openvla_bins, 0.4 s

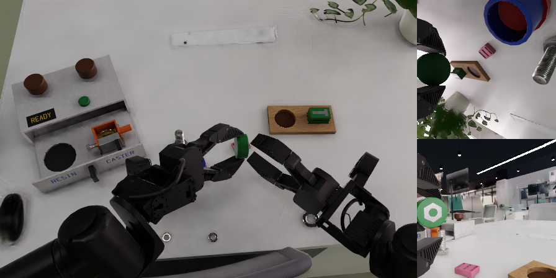R 92 19 726, -77 -56 31, 0 48 88, 74. L 56 15 726, 71 -25 66, -6 -95 -30, 50. Camera 767, 0 -47 -88

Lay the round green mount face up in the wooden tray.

123 125 130 128 128 128 174 128 128 128 128 128 128 16
